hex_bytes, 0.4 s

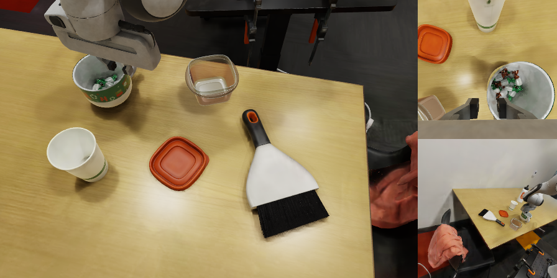R -197 435 405, 0 100 1, -95 0 32, 26. Camera 552, -1 89 47, 100 1 0

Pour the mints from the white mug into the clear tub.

80580492F800800800A29
